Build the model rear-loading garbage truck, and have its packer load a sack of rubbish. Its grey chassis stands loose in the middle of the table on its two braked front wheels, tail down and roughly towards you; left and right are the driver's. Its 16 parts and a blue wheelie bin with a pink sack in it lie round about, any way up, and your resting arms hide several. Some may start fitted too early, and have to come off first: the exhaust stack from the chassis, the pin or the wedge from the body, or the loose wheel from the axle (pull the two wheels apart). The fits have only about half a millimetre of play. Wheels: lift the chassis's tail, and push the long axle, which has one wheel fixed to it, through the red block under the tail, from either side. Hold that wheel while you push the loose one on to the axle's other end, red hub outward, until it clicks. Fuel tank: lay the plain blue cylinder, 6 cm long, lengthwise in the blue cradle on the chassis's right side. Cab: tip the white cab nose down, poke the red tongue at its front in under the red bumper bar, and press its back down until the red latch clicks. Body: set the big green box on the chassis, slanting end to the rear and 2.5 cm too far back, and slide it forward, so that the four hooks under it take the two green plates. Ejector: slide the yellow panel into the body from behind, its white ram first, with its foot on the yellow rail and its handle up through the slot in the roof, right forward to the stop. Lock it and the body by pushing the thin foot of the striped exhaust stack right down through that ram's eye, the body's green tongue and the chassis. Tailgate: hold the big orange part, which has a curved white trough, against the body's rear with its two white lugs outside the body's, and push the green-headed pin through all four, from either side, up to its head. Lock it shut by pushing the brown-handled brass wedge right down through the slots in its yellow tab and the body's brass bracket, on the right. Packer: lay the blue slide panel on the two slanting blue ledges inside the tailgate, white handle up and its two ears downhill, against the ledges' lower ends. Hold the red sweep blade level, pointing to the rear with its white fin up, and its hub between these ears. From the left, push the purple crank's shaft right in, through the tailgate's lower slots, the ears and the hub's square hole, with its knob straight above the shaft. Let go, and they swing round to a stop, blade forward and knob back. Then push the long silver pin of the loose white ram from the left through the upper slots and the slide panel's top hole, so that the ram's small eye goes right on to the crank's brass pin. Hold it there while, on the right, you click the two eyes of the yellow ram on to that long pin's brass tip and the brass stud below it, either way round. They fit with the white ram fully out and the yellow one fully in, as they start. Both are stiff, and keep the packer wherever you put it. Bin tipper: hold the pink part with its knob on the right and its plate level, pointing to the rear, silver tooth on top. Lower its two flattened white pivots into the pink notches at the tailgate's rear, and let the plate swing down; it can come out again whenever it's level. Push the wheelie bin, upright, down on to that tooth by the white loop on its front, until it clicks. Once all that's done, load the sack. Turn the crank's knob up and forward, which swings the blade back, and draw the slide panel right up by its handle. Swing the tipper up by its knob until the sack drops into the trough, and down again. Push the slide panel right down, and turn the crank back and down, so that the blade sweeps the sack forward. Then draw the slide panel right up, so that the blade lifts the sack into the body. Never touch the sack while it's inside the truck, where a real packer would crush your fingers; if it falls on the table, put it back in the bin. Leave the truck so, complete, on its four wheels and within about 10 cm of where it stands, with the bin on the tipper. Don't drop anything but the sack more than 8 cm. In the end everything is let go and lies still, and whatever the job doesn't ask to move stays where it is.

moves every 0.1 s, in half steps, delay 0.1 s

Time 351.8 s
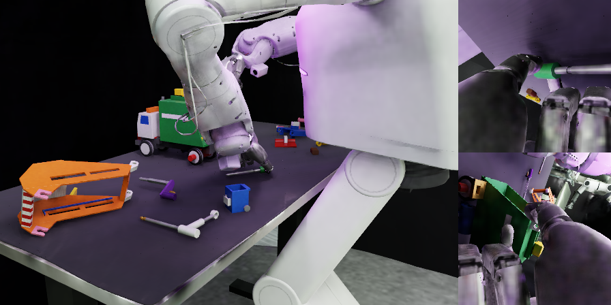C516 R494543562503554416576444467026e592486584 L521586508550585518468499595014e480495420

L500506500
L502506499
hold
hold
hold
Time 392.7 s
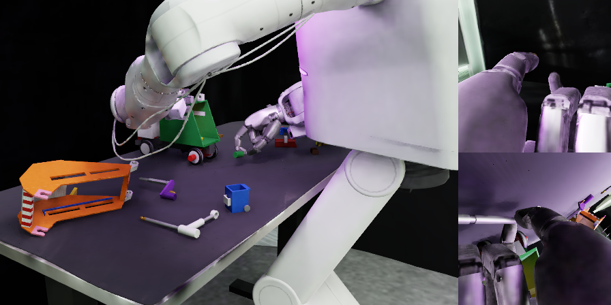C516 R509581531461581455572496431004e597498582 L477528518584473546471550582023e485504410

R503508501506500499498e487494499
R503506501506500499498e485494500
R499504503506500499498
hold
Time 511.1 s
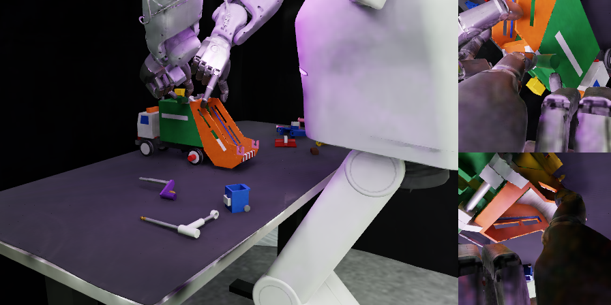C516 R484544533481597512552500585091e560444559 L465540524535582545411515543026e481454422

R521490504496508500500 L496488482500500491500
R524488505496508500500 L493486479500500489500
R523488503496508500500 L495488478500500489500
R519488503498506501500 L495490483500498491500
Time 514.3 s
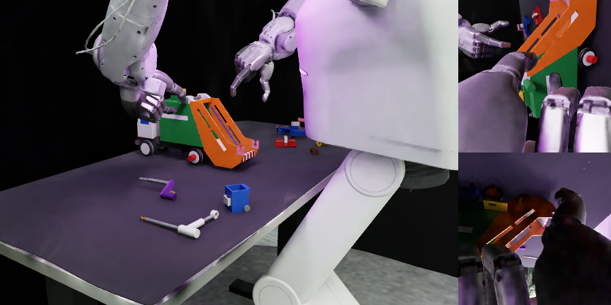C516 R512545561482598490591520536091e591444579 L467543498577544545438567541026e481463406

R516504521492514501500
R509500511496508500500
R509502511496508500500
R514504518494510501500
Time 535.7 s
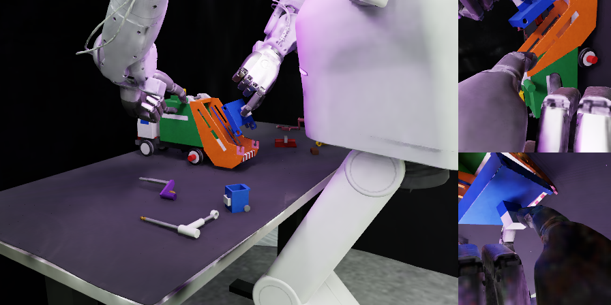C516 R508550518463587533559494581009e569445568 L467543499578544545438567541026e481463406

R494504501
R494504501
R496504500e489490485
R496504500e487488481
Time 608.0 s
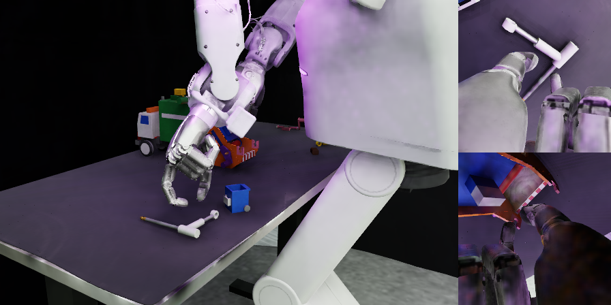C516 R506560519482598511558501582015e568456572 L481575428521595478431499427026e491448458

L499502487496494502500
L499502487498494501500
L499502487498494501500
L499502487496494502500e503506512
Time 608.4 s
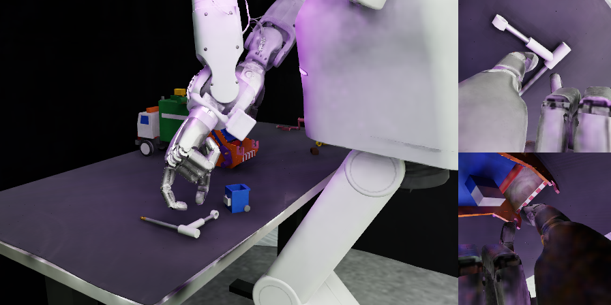C516 R506560519482598511558501582015e568456572 L481576426522595478435497424026e491449458

L500500489496494502500e506506515
L499500492498496501500
L499502492498496501500
L500502491498496501500
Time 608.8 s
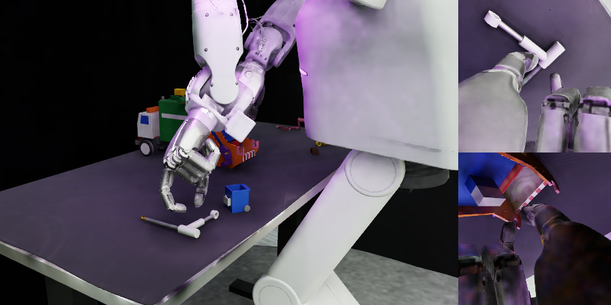C516 R506560519482598511558501582015e568456572 L481576424521595477437495422026e491450459

L500502491498496501500
L499500492499496503500
L499500492499496503500
L499502492498496501500
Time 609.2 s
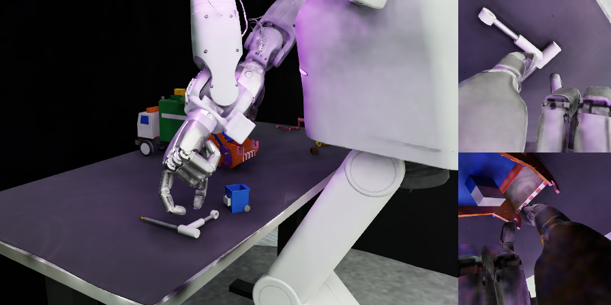C516 R506560519482598511558501582015e568456572 L481576422521595477440494420026e490451458

L499502492498496501500e504504509
L500500491498496501500e504504509
L499500492498496501500
L499502492
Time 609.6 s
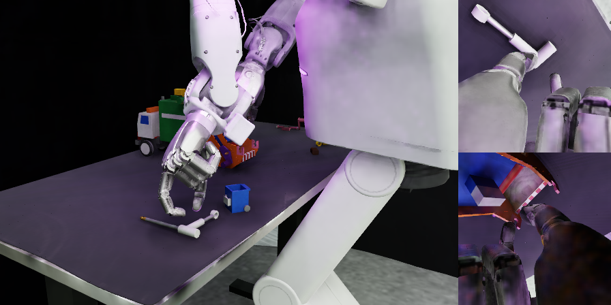C516 R506560519482598511558501582015e568456572 L480577421521595476442493419026e490451459

L499502494500496500500
L500500496
hold
hold
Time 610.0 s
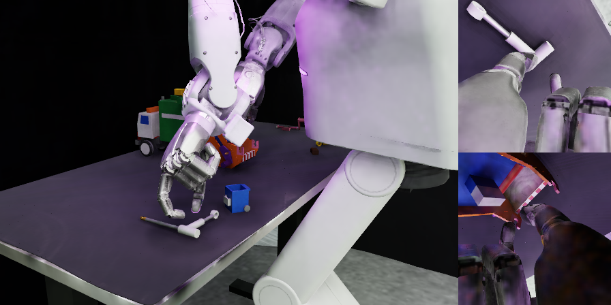C516 R506560519482598511558501582015e568456572 L480577420522595477444493418026e490452458

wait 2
L500502500
L502506499
L502508499
L502508499
L502508499
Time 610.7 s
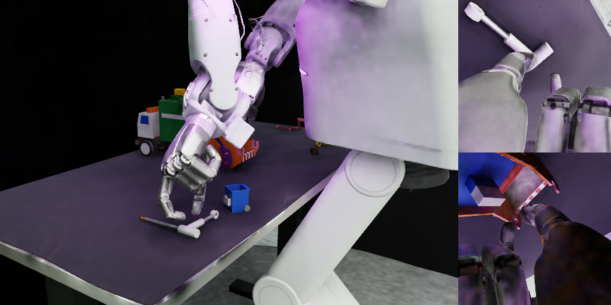C516 R506560519482598511558501582015e568456572 L480578419522595477444493418026e489453458

L502504499
L502504499
L502506499500502500500e502508510
L502508499e502510510
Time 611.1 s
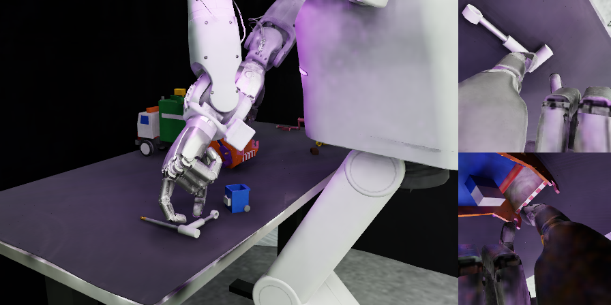C516 R506560519482598511558501582015e568456572 L481579419522595477444493418026e489454458

L500508500
L502508499
L502506499
L500506500
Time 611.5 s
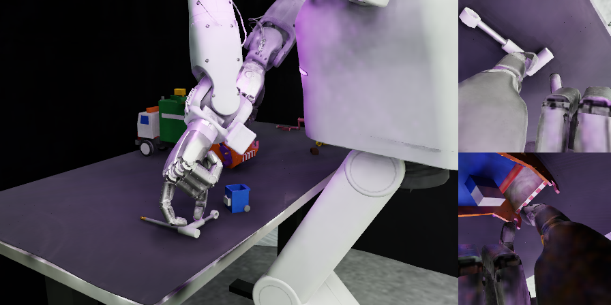C516 R506560519482598511558501582015e568456572 L481580419522595476443493418026e489456459

L500506500
L502508499
L502508499
L502508499
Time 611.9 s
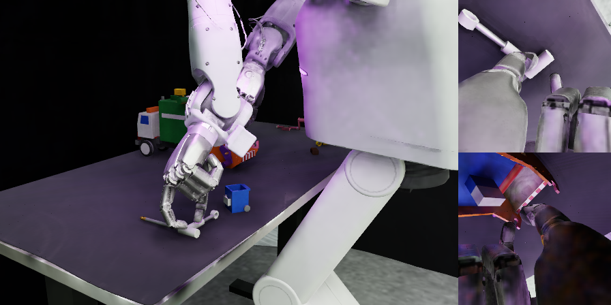C516 R506560519482598511558501582015e568456572 L481582419521595476443492418026e489457459

L502504499
L502504499
L502506499
L502508499
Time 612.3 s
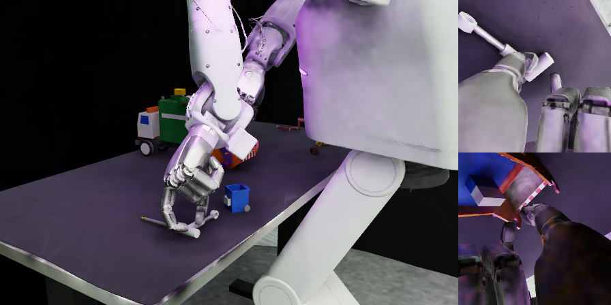C516 R506560519482598511558501582015e568456572 L482583418521595476443492418026e488458459

L502508499
L502508499
L502506499
L500504500
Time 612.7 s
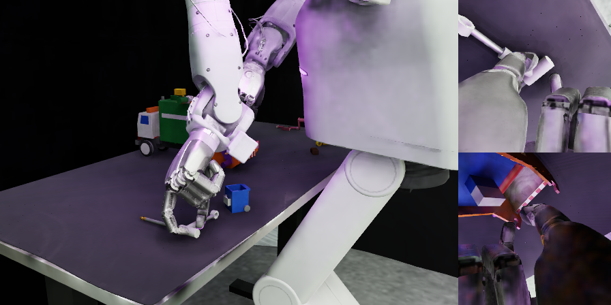C516 R506560519482598511558501582015e568456572 L482584418522595476443493418026e488460459

L500504500
L502506499
L502506499
L502506499
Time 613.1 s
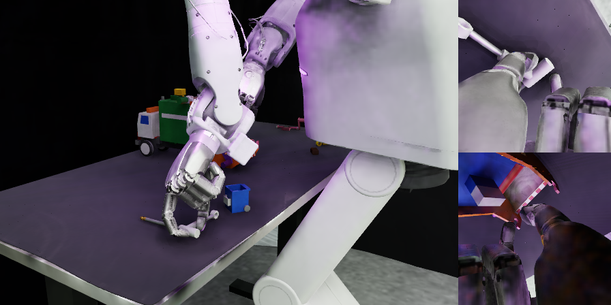C516 R506560519482598511558501582015e568456572 L482585418522595476443493418026e487461459

L500506500
L500506500
hold
hold
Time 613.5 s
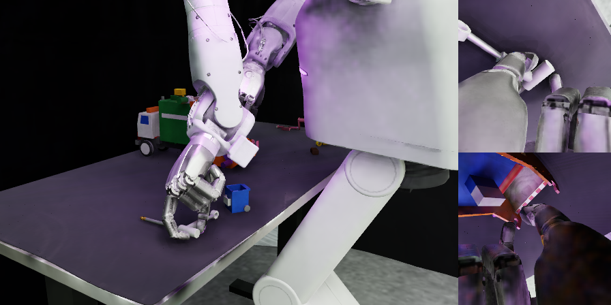C516 R506560519482598511558501582015e568456572 L482586418522595476443493418026e487461459

hold
hold
L500500500501500502475
L500500500501500502475
L502500499500500500489
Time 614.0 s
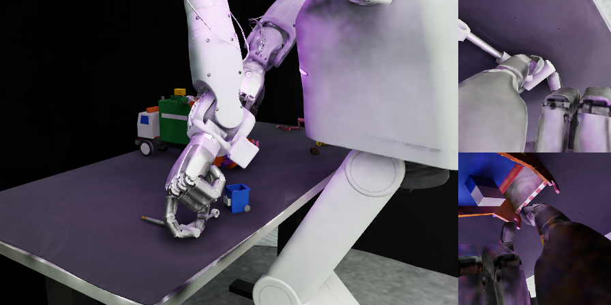C516 R506560519482598511558501582015e568456572 L482586418521595477443492418013e487461458

L502500499500500500489
L500500500500500500489
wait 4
R497496503492504497506 L500488500
R496490506486510493506 L500476500
R497488508485512491500 L498472501
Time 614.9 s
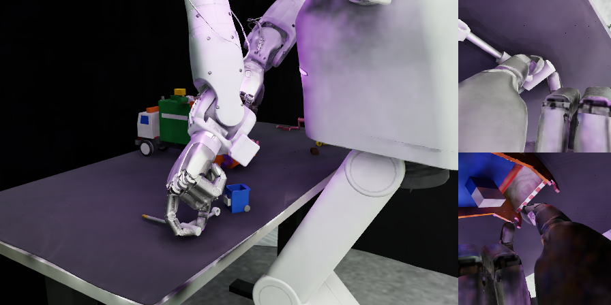C516 R505559520485599507561504579020e569457573 L482584418521595477443493418013e487459458

R498492505487510495500 L498476501
R497494503489508496500 L500482511505502498490
R497494503491508495500 L502484519510504498490
R498494505491508495500 L501482522511506500490
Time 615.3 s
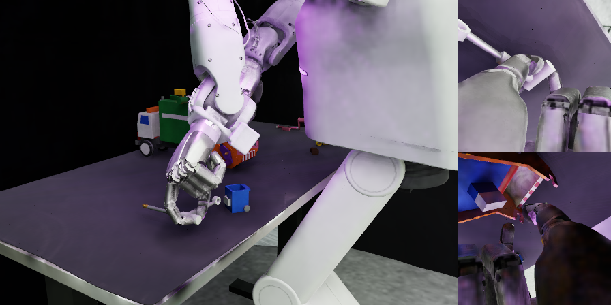C516 R505557521490599499567507574020e571458574 L483579420522596480442496419013e489454458

R500494504489508496500 L502482523510506498490
R497492503489506496500 L502484523510504498490
R497494503491506495500 L503486521508504499490
R497494503492506497500 L503488523510504498490
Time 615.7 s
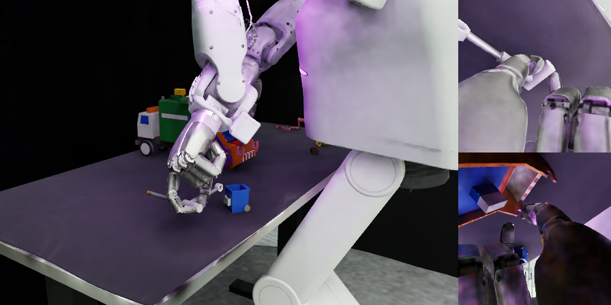C516 R505556521493599493571510570020e573459576 L483576424522596486439502421013e490448456

R499494503492508497500 L502488525513504499490
R499494503491508495500 L501488528511506500490
R498494505491506495500 L503488527510506498490
R498494505491506495500 L502488525512506497490e499478472
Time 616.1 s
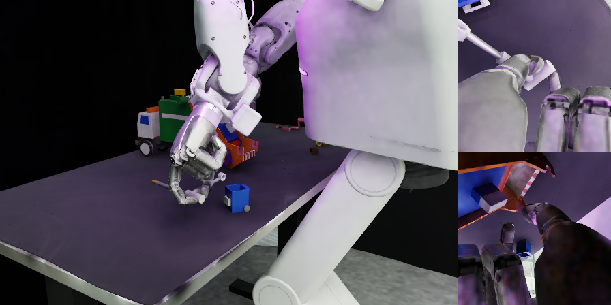C516 R504555522495599488574512566020e574460577 L484574429523597492437508423013e491444454

R497494503489508496500 L502490525512504497490e496480467
R499496503495504498500 L500494515506502499490
R499496503495504498500 L501492517506504499490
R497494503492506497500 L503490523510504498490
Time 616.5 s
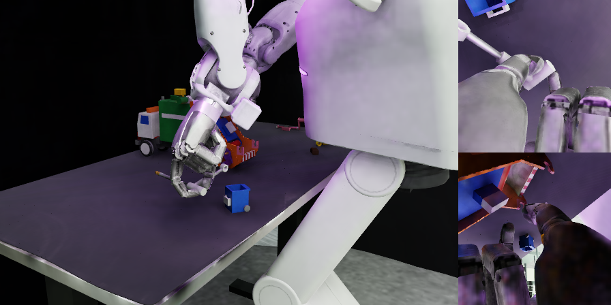C516 R504554523497598482578514562020e575461578 L484572434524597498434515426013e491440450

R498494505491508495500 L502490525512504497490
R499492503491508495500 L502488525513506499490
R500494504491506495500 L503488527513506499490
R498494505489506496500 L503490527512504497490
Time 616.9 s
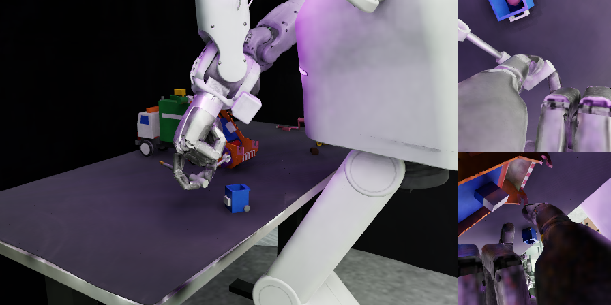C516 R504552524500597475581515556020e577462579 L485570439526596506432523431013e492437448

R499496503495504498500 L501494517506502499490
R499496503495504498500 L500492515506504499490
R497494503492506497500 L503490521510504498490e502488479
R497494503491508495500e500498500 L502488525512504497490e501488478
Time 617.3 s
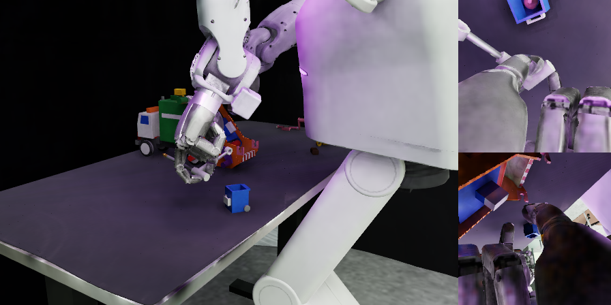C516 R503551524501595470584516552020e578463579 L485568444527596511430528434013e493435445

R497494503491508495500e500498500 L503488527512506497490
R497494503491506495500 L503490527513506499490
R498494505491506495500 L502490525511504500490
R499496503495504498500 L502494514506502499490
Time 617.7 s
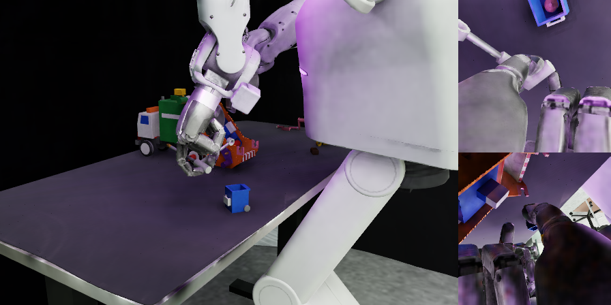C516 R503550525503593464587516547020e578464580 L486566449529594518428534439013e494433442

R499496503495506498500 L503492516507504497490
R499494503492508497500 L503490523510506498490
R500494504491506495500 L502488525511506500490
R500494504491506495500 L503488527512504497490
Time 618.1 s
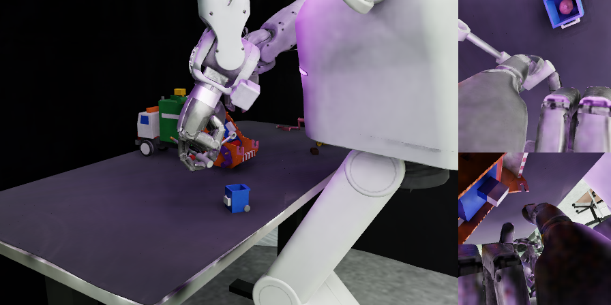C516 R503549526503591459589516542020e580465581 L487564453531592523426539444013e494431440

R498494505491508495500 L503490527512504497490
R498494505491508495500 L501490526513506499490
R499496503495504498500 L500492515506504499490
R499496503495504498500 L502492514505502498490
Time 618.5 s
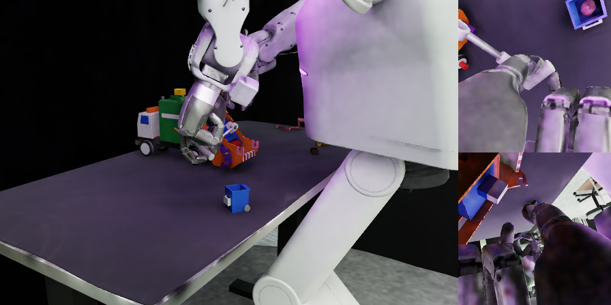C516 R503548527503589454592516537020e581466581 L487562458533590529425544450013e495430438

R497494503491506495500 L503490523510504498490
R497496503491506495500 L503490527513506499490
R499496503491508495500 L503490527512506497490
R500494504489508496500 L502488525512504497490
